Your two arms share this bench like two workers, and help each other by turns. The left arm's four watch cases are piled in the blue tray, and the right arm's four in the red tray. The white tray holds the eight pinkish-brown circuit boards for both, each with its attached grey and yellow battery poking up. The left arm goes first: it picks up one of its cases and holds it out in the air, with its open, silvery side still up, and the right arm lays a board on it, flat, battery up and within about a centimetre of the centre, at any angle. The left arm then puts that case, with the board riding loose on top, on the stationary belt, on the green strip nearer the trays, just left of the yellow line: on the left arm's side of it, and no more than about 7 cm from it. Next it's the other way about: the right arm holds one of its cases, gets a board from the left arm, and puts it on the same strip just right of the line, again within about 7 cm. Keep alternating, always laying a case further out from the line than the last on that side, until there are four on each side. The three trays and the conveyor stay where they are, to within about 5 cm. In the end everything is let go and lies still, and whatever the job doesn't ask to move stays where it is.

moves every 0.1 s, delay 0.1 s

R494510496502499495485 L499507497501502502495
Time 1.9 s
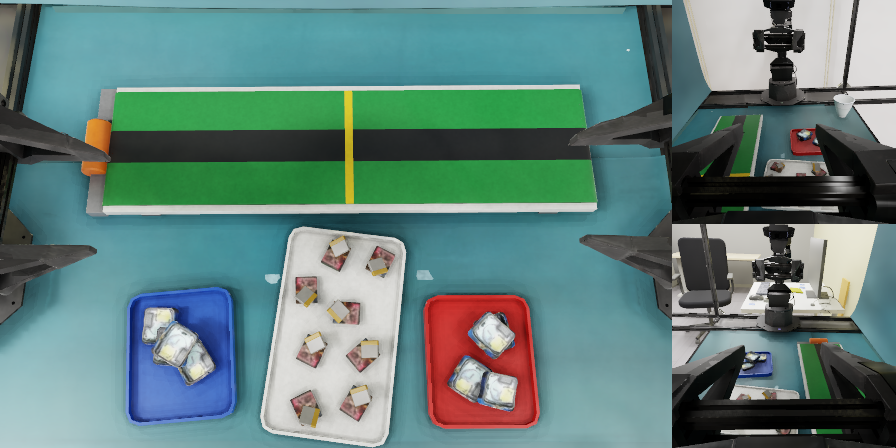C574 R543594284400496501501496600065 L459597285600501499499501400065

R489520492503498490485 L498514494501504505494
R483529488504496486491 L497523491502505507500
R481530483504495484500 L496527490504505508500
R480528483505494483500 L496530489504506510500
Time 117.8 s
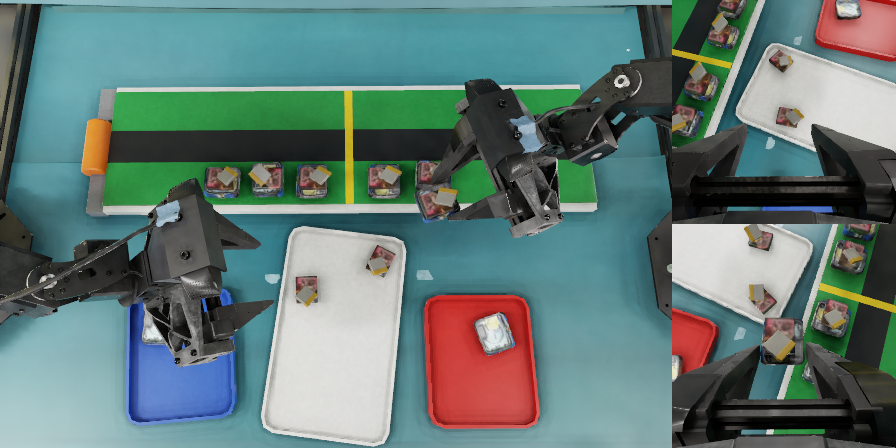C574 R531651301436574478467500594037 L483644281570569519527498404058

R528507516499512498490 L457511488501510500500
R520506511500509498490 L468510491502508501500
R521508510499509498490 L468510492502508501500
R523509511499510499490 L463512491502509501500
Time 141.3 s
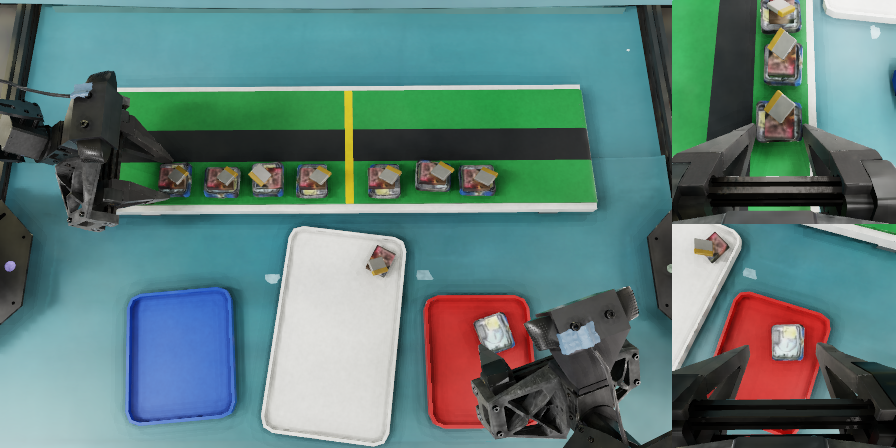C574 R547657265475579557594505534057 L450662314567574502503500400042

R499501500500481501500 L496491500500500500517
R499500499500479501500 L491482500
R499500500500478501500 L491470500503497495500
R500500500500479501500 L492464500505493491500
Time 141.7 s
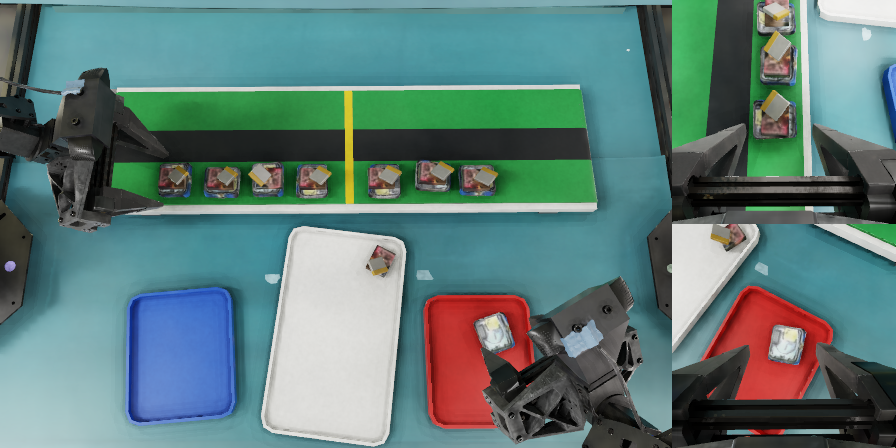C574 R547659266465578552587505550057 L449660313567575501502499400060

R500500500500479501500 L509474495503488494500
R500500499500479501500 L524487491501486499500
R500501500500479501500 L535495486500486502500
R500501500500479501500 L540496489500484502500
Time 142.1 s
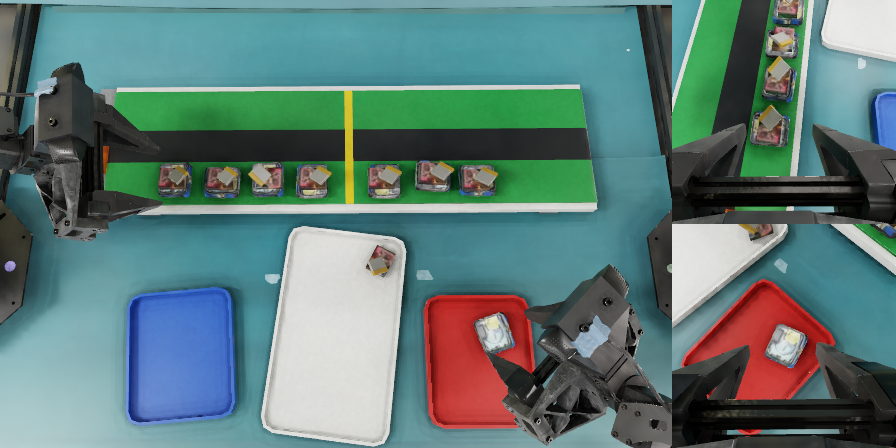C574 R548659266451577541569505572057 L452652310570571512516501401060

R499501500501478501500 L541496492500482501500
R500501501501479500500 L541497492500481500500
R500502502501480500500 L542495491501482499500
R499501503500480501500 L543495491502482500500
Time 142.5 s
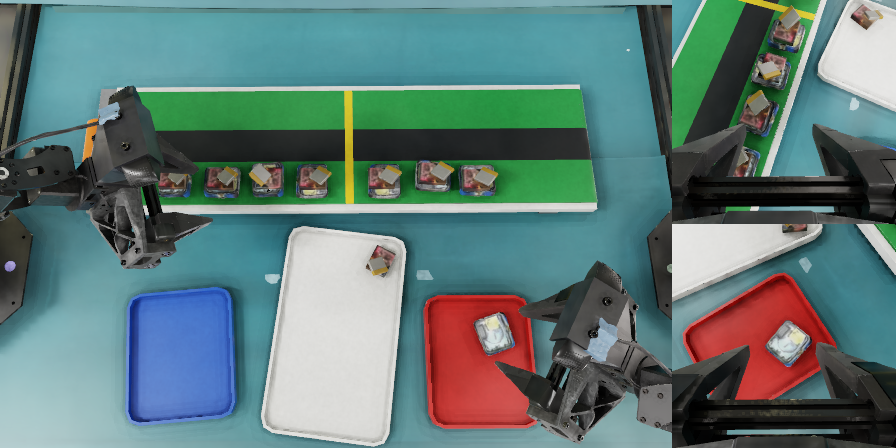C574 R548660265441576528548505588057 L465652305564573524535499406060

R499502503500480500500 L543495490502481499500
R500502503501480500500 L542496489501481499500
R500503503501481497500 L542495488501481498500
R501503502501481494500 L542494489501481498500
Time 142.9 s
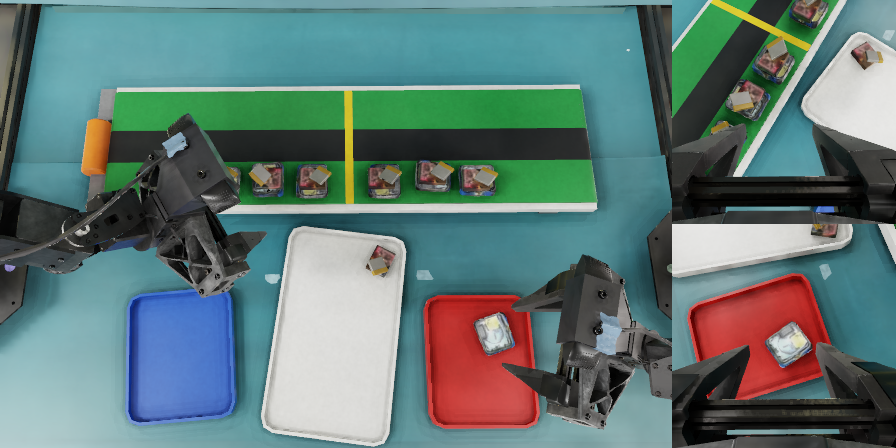C574 R549661265436576513524504597057 L479653300556574537554501416060

R500503502499480494500 L542493489502481497500
R500503502496480494500 L542493488502481497500
R500503501495480497500 L543492488501481496500
R499502501494481501500 L543491488501482496500
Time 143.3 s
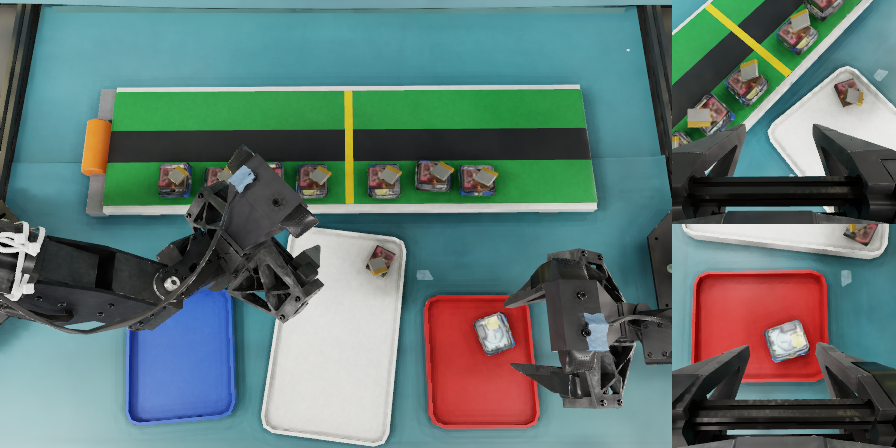C574 R550662265440580497496501600057 L492654295546574550571502430060

R499502500495482504500 L542491488501482496500
R498502500497484506500 L539490488501483496500
R498501500498489505500 L529488492501487496500
R497505500498495504500 L524490494501489496500
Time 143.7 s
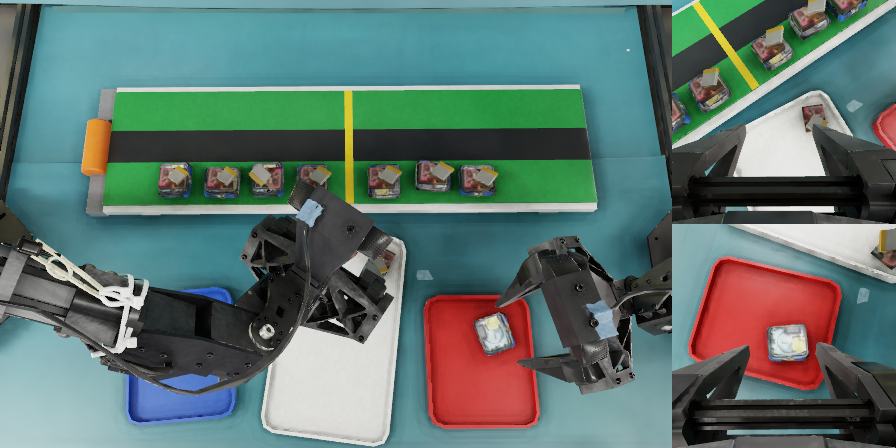C574 R550663265440578481472502596057 L505655290536573558584502445060

R497508500497498503500 L523492495501490496500
R496508501497500503500 L522492496501490496500
R496507502497501502500 L519491496501492496500
R496504502498501502500 L515489497501494496500
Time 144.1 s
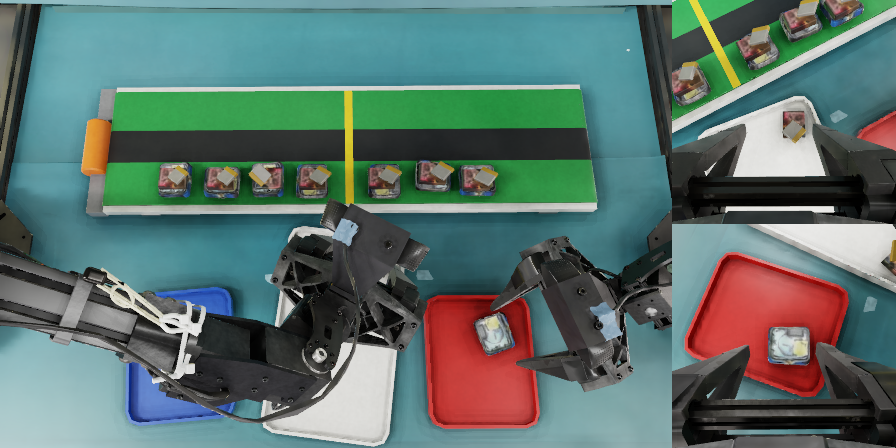C574 R549665265438575477465500594057 L511657288529573562589503455060

R496505502 L510490499501496496500
R495505502499502502500 L507492500501498496500
R495506502499503501500 L507492501501498496500
R495506502499503501500 L507493501501498496500
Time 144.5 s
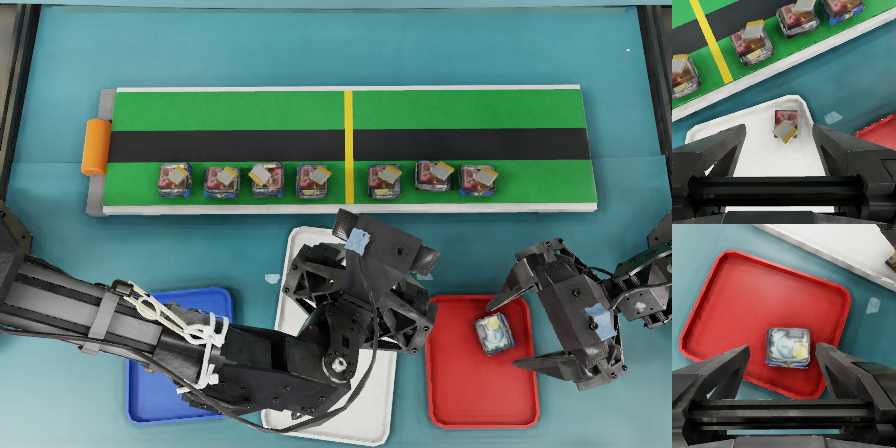C574 R549667265438575476464500593057 L513659287527573563591503458060

R496507501499503502500 L507493501501498496500
R495504501499502502500 L507490502501499496500
R497502500 L507487502501499496500
R498500500 L507485502501499495500
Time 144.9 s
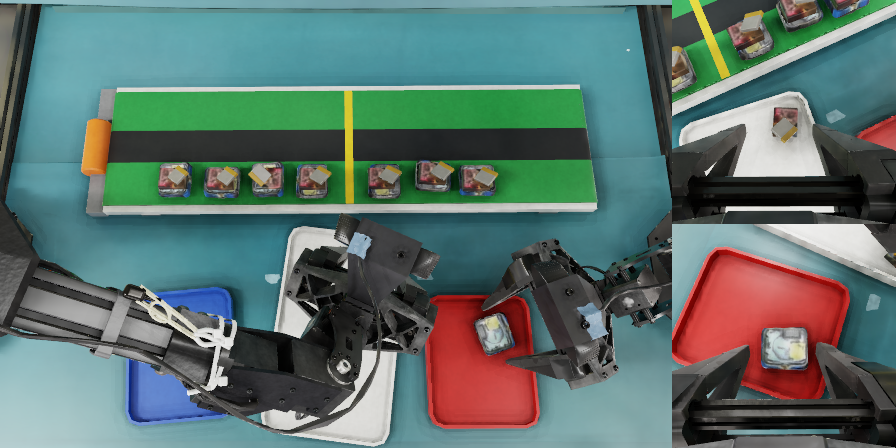C574 R548669265437574478466500594057 L513662287526573564591503460060

R497499500 L506485501501499495500
R498499501 L506485501501500496500
R497499500 L506485501501500496500
R498499500 L505486502501500497500
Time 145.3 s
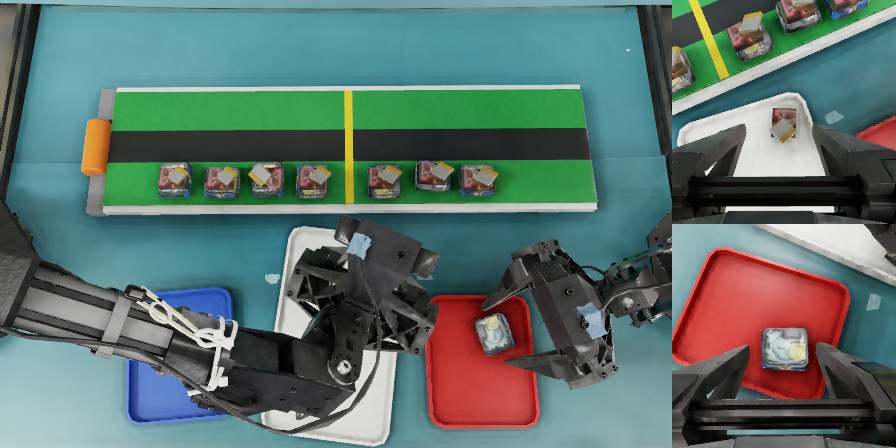C574 R548669265437574477466500594057 L513661287526572564592502460060

L503488501
L503489501
L502492500
L502495500
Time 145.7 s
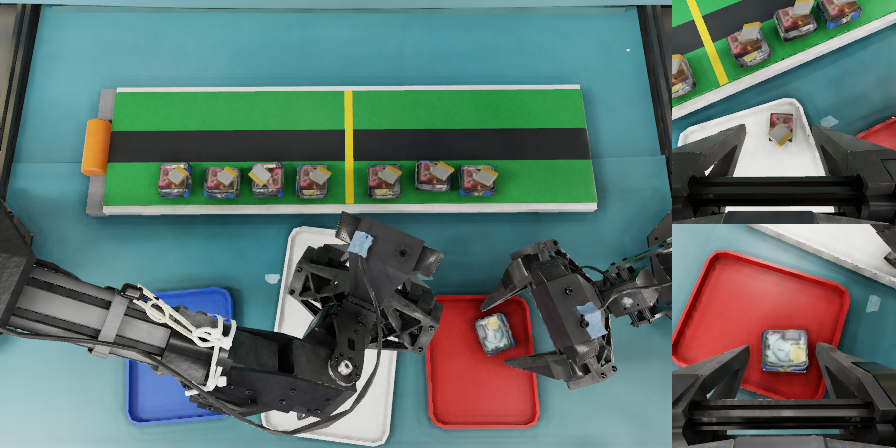C574 R547669265436574477467500594057 L514659288528571565592501460060

hold
hold
hold
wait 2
R499500500500500500460 L499502500500500500478
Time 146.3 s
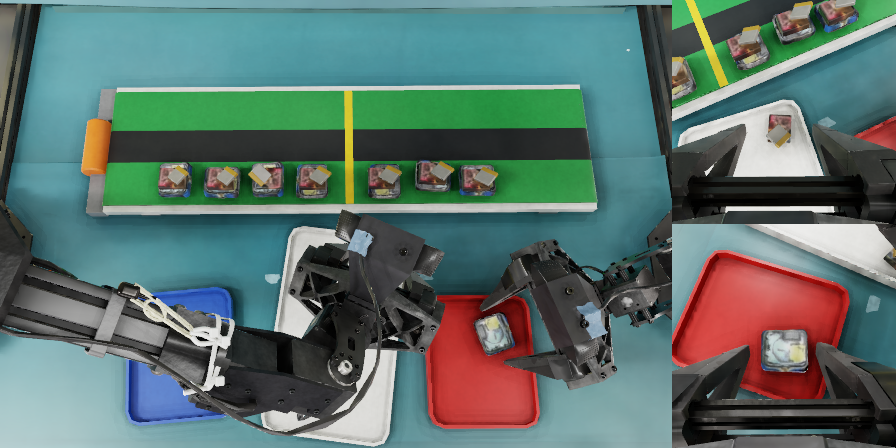C574 R547669265436574477467500594057 L515658288528571564592500460060

R500500500500500500460 L499504500500500500478
R499500500500500500460 L499506501500501500488
R499500500500500500460 L499508501
R500500500500500500460 L497511500500502500500
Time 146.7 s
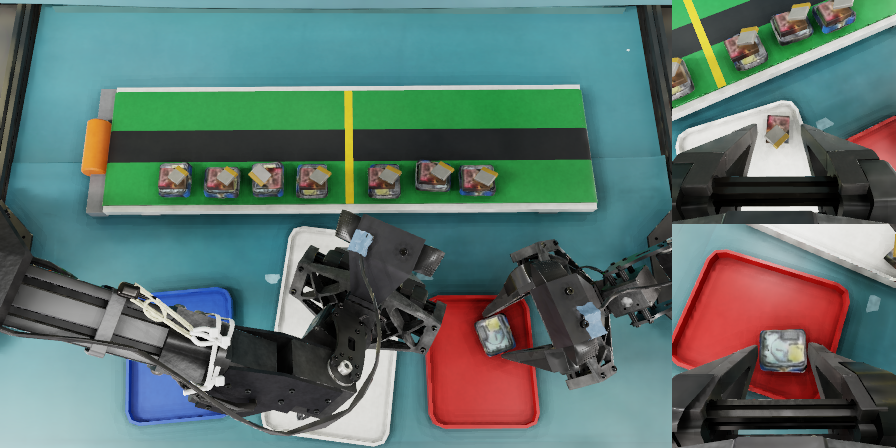C574 R547669265436574477467500594042 L515658288529571564591500459039

R500500500500500500460 L496512501
R499493500 L495514501
R500487500499499499490 L496513501500501502500
R497479504499499500490 L495515502
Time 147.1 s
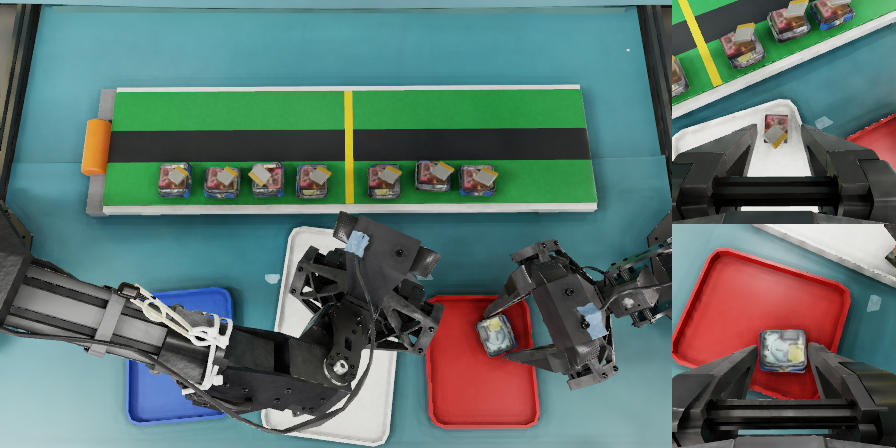C574 R548669265437574477466501594042 L515660287531571564591498458039

R493474508501499503490 L494517502
R486474516503497506490 L495517502
R482477522503496507490 L495518502
R478481529502496506490 L495519502500501503500
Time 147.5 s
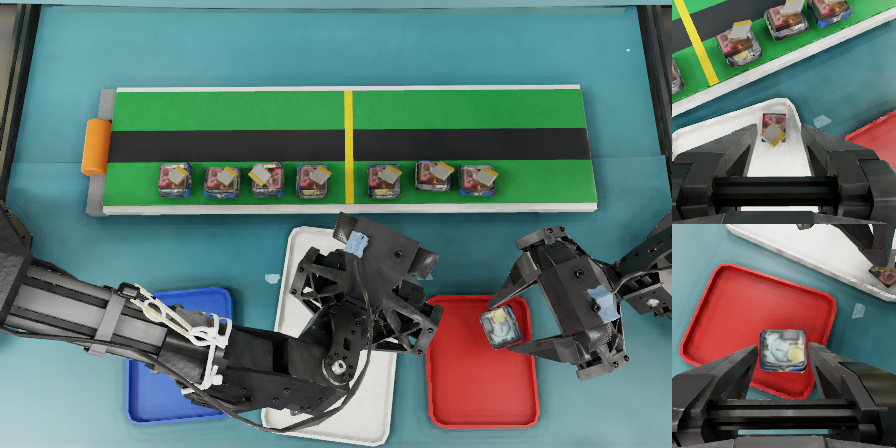C574 R547662268436573475465501594042 L516660287532571563590497457039

R477484530501495505490 L494520502501501503500
R477486529500493502490 L494519502501500503500
R478488529500492499490 L494519502501500504500
R480490528501493498490 L493518502501500504500
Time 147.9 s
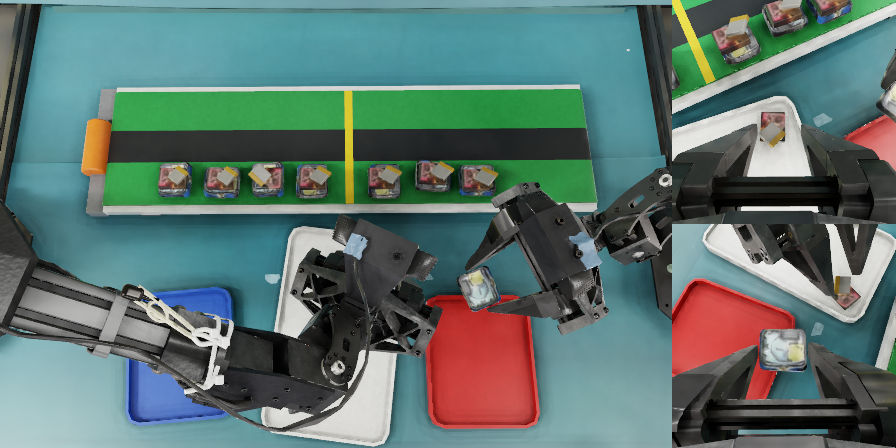C574 R540657278436571471459500591042 L516662287533570563590497456039

R482491525501494497490 L494518502501500503500
R484492521501495497490 L494517502500500503500
R489493514501497499490 L494516502500500504500
R490494512 L493515502501499504500
